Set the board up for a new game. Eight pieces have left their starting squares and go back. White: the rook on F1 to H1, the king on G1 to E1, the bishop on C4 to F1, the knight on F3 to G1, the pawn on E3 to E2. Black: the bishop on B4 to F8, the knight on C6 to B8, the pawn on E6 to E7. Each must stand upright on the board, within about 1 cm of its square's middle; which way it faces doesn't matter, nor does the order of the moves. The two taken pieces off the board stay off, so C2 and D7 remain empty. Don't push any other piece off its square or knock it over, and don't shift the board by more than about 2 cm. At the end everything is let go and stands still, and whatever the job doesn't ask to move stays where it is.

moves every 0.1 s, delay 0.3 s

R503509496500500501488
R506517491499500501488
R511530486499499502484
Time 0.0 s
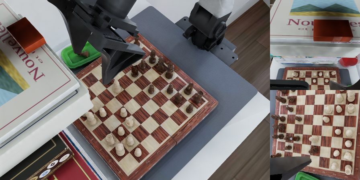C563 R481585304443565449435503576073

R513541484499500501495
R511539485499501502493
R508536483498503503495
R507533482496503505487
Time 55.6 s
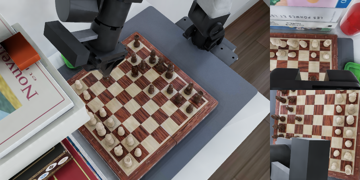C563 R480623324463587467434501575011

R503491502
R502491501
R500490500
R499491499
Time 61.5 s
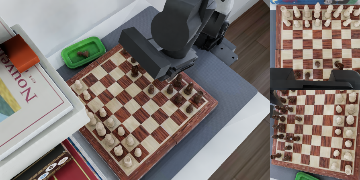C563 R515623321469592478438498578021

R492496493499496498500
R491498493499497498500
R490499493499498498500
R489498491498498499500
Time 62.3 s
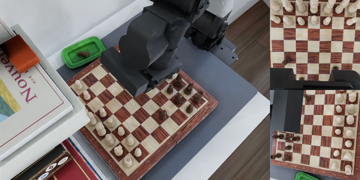C563 R511628321478596485435497576021

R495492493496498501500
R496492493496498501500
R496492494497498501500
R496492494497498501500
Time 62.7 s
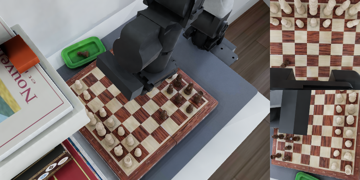C563 R510628321479597485435498576021

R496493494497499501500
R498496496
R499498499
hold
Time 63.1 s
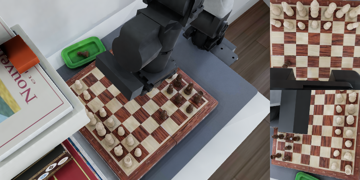C563 R509627319479596483434498575021

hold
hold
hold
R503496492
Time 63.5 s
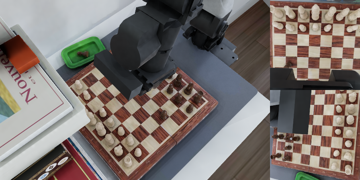C563 R509626319479596482434499575021

R507493484
R511492476
R514496475
R513500480503503498500
R511501486504504498500
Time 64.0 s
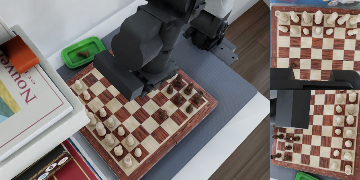C563 R509623314478595478432501573021

R507502493504505499500
R506505496504504499500
R505509498504504500500
R505511498505503500500
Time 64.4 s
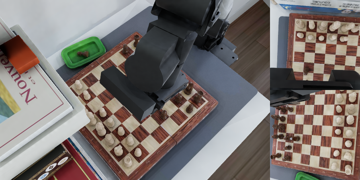C563 R512622307479595477431502573021

R504511497504503500500
R503511496503503500500
R502510495502503501500
R502510494502502501500
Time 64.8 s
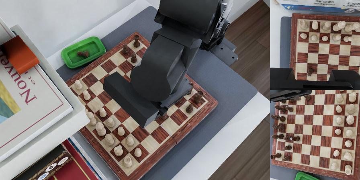C563 R514623305480596479432502573021

R501509496502502501500
R500508499503502501500
R500507500503502501500
R500506501502502501500
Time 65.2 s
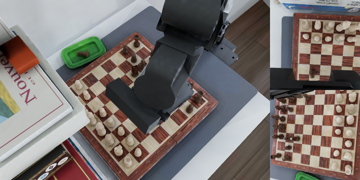C563 R515624303480596479432502574021

R500506501502502501500
R500505501502502501500
R500505501
R501505502
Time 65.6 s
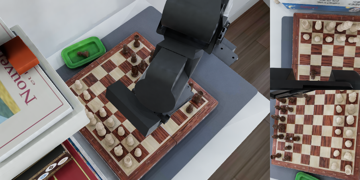C563 R515625303480596480433502574021

R500504502
R500502502
R501502502
R501502502
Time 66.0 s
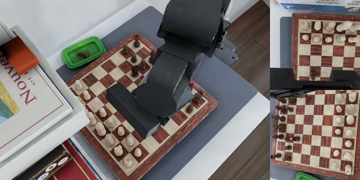C563 R515626302479596481434500575021

R501502502
R501502502
hold
hold
hold
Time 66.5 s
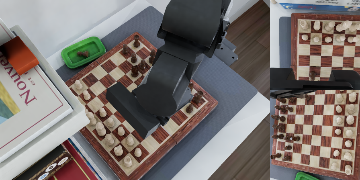C563 R515626303479596481434500575021

hold
R499507499
R499513498
R499514498
R498512497
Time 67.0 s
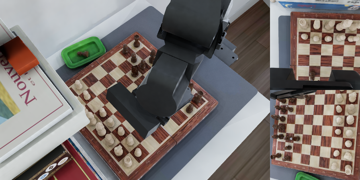C563 R515627303479596482434500575021

R497508496
R497505495
R498503497
R498501498
